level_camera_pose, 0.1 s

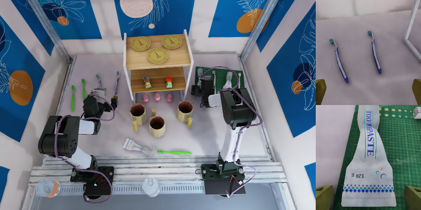R 255 935 653, 5 63 77, 100 -1 -5, 77. L -295 858 549, 10 35 93, 99 5 -12, 93. Camera 960, -1 87 50, 100 1 0
R564734413505563577600499495077 L426715387510535593599505488093

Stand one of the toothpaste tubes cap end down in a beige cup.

R564734418503558582600500496076
